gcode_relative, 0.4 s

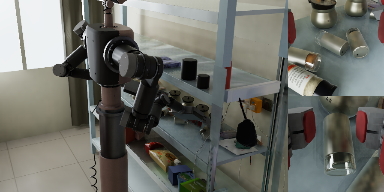R 533 -90 48, 77 25 -59, 43 -88 19, 56. L 409 178 134, 78 -56 -29, -59 -81 -3, 105. Base. Camera -511 -1554 869, 38 86 -34, 91 -41 0

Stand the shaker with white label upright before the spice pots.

T1 G91 G1 X8.8 Y2.6 Z-16.3 A0.0 B0.0 C0.0 S56.8
T2 G91 G1 X-0.8 Y-0.1 Z-1.4 A0.2 B0.0 C-0.1 S105.1
